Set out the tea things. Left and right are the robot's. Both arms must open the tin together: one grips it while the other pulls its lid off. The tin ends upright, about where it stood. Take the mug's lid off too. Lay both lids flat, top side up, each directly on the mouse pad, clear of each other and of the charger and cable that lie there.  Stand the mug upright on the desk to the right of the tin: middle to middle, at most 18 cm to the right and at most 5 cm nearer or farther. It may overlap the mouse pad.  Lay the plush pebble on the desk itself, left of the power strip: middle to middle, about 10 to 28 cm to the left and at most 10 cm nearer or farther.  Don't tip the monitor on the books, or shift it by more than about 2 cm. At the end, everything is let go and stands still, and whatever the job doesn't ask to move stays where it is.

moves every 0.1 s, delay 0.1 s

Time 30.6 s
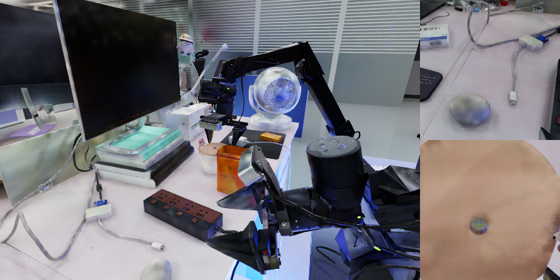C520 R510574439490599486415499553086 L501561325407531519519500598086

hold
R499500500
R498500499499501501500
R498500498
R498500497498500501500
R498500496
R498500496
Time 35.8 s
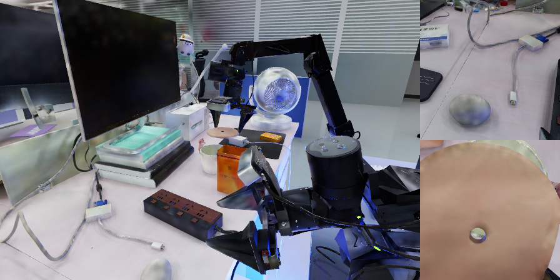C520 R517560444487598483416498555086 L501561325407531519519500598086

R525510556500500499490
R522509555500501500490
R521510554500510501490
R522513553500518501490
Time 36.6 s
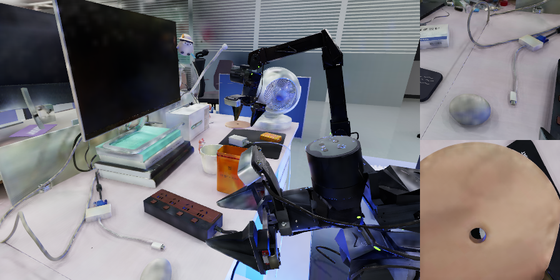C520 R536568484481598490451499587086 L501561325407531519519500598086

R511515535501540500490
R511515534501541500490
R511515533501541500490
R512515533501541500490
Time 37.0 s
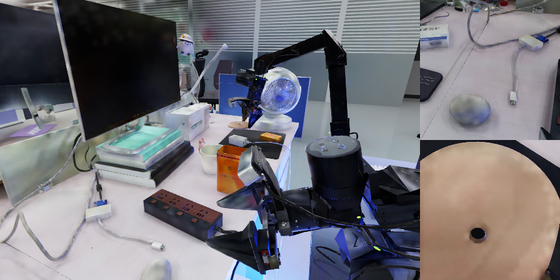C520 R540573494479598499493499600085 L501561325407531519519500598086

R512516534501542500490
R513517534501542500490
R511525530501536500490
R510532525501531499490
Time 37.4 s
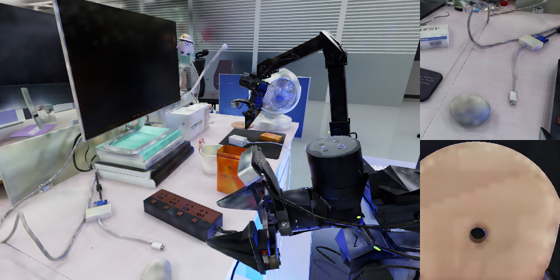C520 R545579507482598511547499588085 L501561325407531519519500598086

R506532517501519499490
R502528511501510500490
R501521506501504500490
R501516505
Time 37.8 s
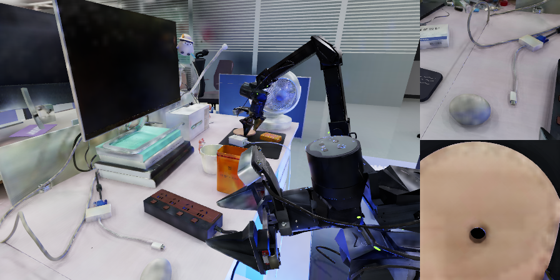C520 R546589510484598513561499579085 L501561325407531519519500598086

R501510504
R501507503
R501505503501501499514
R502504503
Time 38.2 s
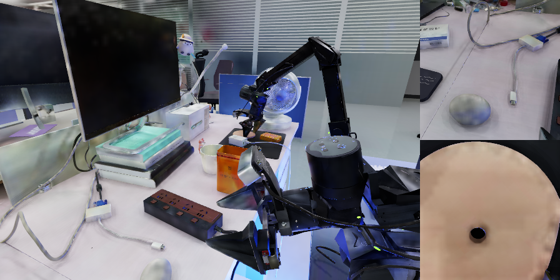C520 R546590510484598513561499579086 L501561325407531519519500598086

R502504503
R502504502
R502503502
R502502501
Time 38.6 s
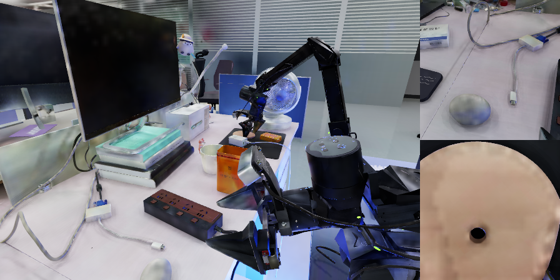C520 R546591510484598514561499579087 L501561325407531519519500598086

hold
hold
hold
hold
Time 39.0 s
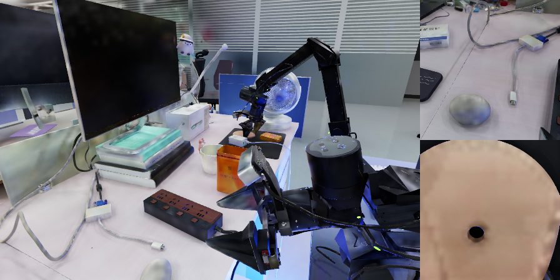C520 R546591510485598514561498579087 L501561325407531519519500598086

R502490499
R504480498
R501461494500501500500
R497448490498502501500
R489453468494506500460
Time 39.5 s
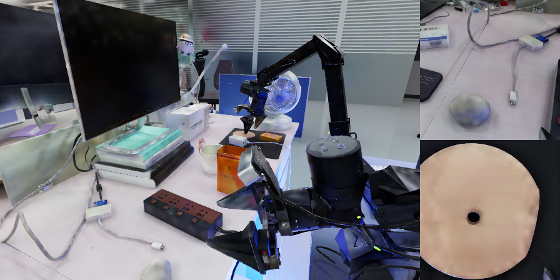C520 R546579510485598516563497578087 L501561325407531519519500598086

R483464448490510499460
R477477433488514499467
R476482430487517500486
R475485429486519500495
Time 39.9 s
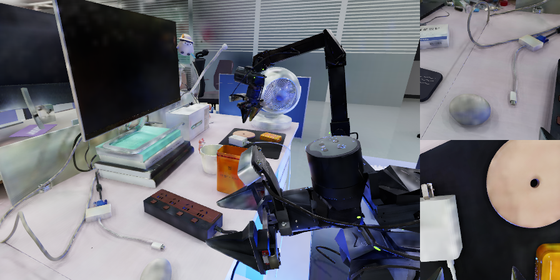C520 R537568489487599508573504568040 L501561325407531519519500598086

R474487429486519499500
R475491432488517499500
R477494434489515499500
R478500439491511499500
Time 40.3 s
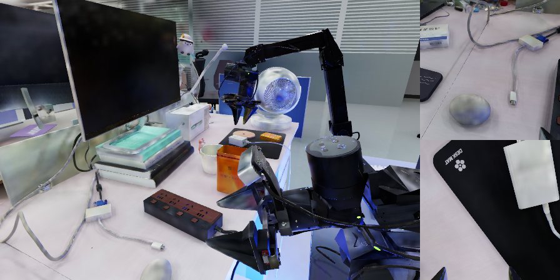C520 R528564467487599499584512553040 L501561325407531519519500598086

R479504442493508499500
R481509446495505499500
R481511450497504499500
R485509462498503500500
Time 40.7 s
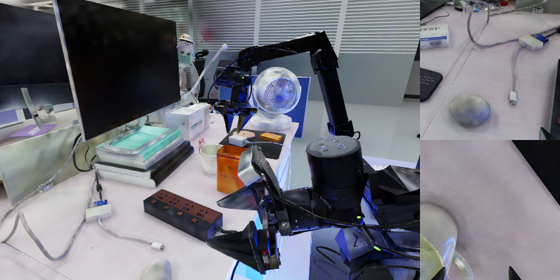C520 R518568444488599494588514545040 L501561325407531519519500598086

R489507473
R494502487
R498500495
R500499498
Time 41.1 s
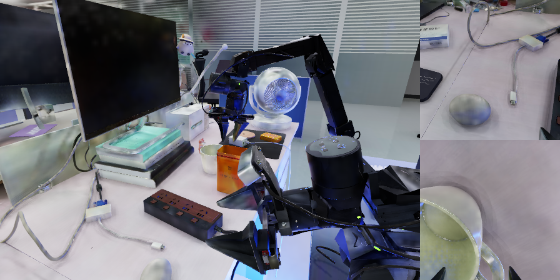C520 R515570438488599494589514543040 L501561325407531519519500598086

R500498498
R500498498
R500498498
R501499498
R501500498
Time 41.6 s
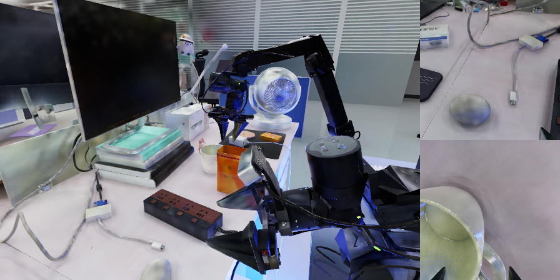C520 R515569438487599494589514543040 L501561325407531519519500598086

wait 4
R499508498
R498516496499499500500
R497521496
R496520497
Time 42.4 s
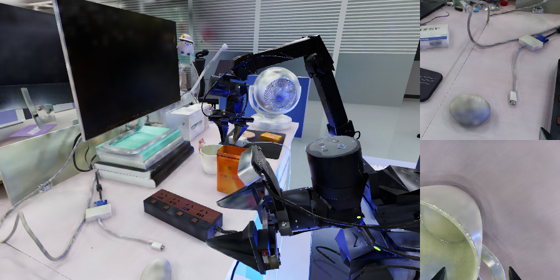C520 R515573437488599493589514544040 L501561325407531519519500598086

R496517498
R496516498
R497510499
R498504499
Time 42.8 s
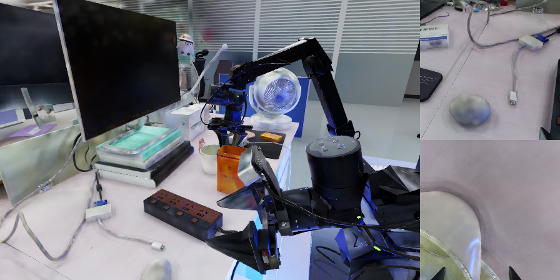C520 R514580436488599493589514544040 L501561325407531519519500598086

hold
hold
hold
R499501500500500500460
R499501500500500500460
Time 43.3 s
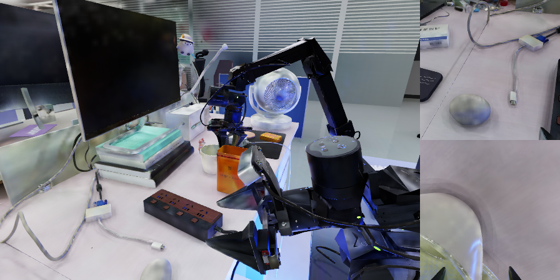C520 R514580436488599493589514544032 L501561325407531519519500598086

R500501500500500500475
R500500500500500500495
hold
hold
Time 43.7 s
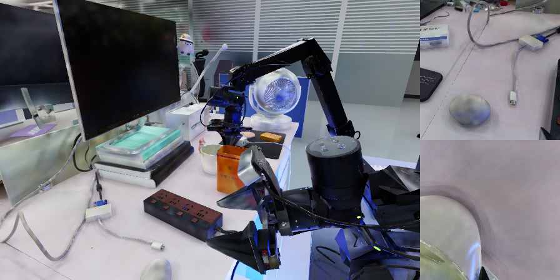C520 R514580436488599493589514544004 L501561325407531519519500598086

hold
R501495500
R502490500
R503487500
R503484500
R499485500
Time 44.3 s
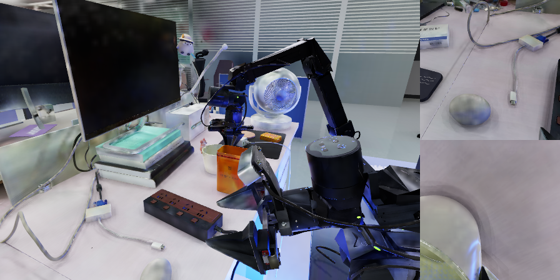C520 R516579436490599493589512544004 L501561325407531519519500598086

R497488500
R497491500
R497491500
R497491500
R497491500
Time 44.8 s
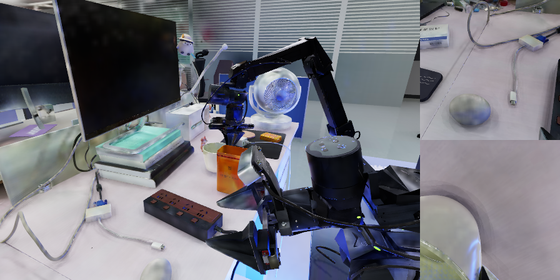C520 R516577436490599493589512544004 L501561325407531519519500598086

R497493500
R498496500
hold
hold
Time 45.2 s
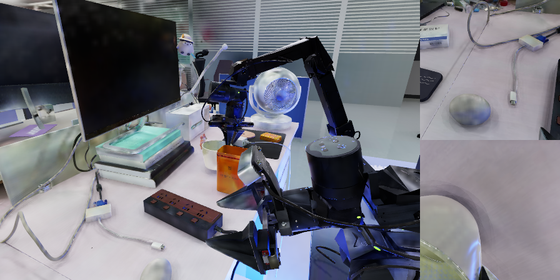C520 R515576436488599493589514544004 L501561325407531519519500598086

hold
R513498500
R526497501
R538496503
R541498504
R540503506
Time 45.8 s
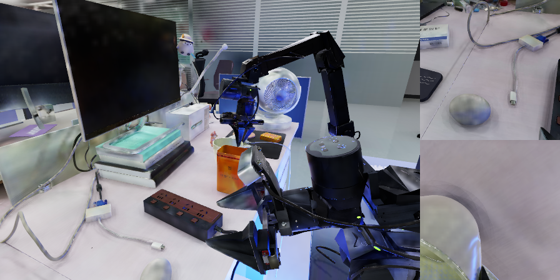C520 R527574437488599493589514544004 L501561325407531519519500598086

R537508507500499500496
R522514505
R508518502
R499516500
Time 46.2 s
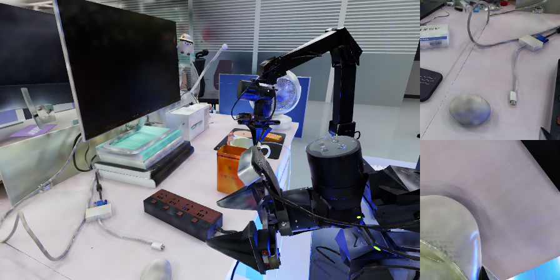C520 R539577440488599493589513543004 L501561325407531519519500598086

R498513500
R499509500
R500507500
R500506499500499499532
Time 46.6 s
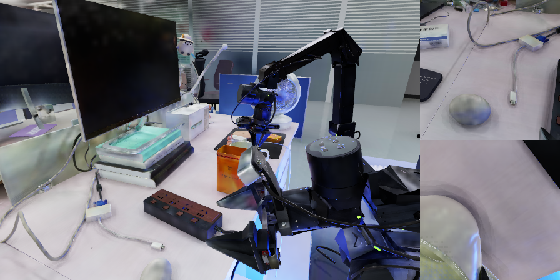C520 R539579440487599493589515544004 L501561325407531519519500598086

R500505500500499499532
R502506501501499498523
R504506501501499498505
R504504501
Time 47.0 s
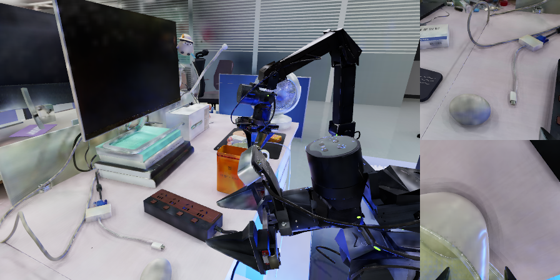C520 R538579439486599492588516544035 L501561325407531519519500598086

R503503501
R501502501
hold
hold
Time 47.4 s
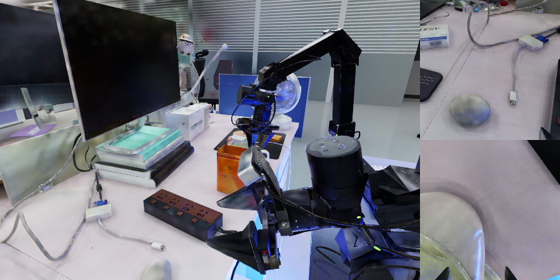C520 R539580439487599492588515545035 L501561325407531519519500598086

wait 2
R502488501
R504476502
R506464502500500500540
R508460503500501500540
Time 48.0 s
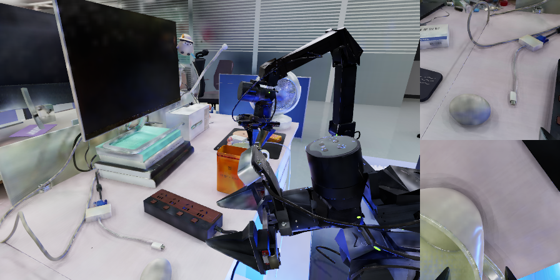C520 R539573440487599493588515545049 L501561325407531519519500598086

R514459505500501499537
R518458506500500499518
R516468505500500499507
R513478503
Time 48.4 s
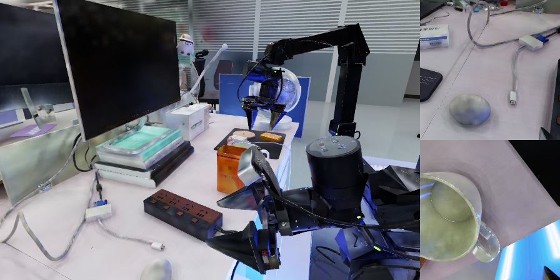C520 R544558442487599493588515545086 L501561325407531519519500598086

R508489501
R504494501
R501497500
R500498500
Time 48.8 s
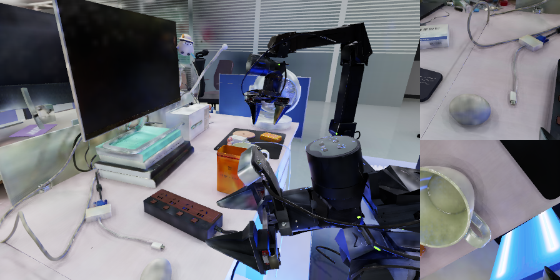C520 R546556442488599493588514545086 L501561325407531519519500598086

R500498500
R500497500
R500497500
hold
hold
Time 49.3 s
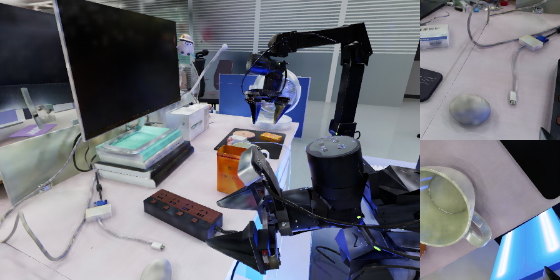C520 R546555442488599493588514545086 L501561325407531519519500598086

hold
hold
hold
hold
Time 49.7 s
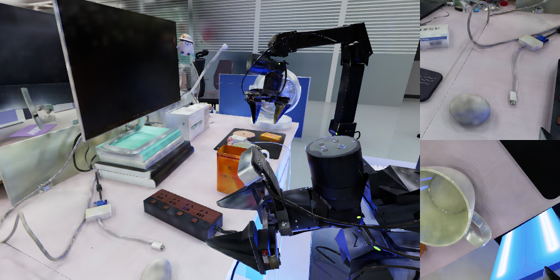C520 R546555442488599493588514544086 L501561325407531519519500598086

hold
hold
hold
hold
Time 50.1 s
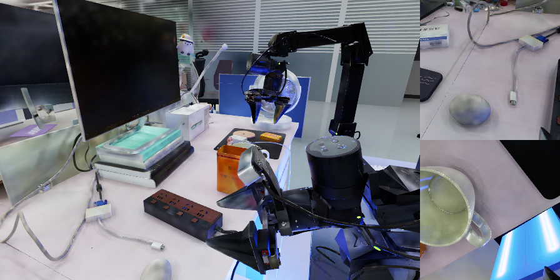C520 R546555442488599493588514544086 L501561325407531519519500598086

hold
hold
hold
hold
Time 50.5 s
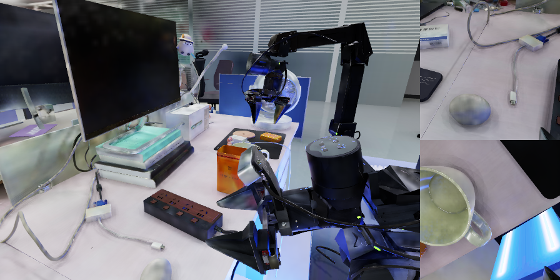C520 R546555442488599493588514544086 L501561325407531519519500598086

done
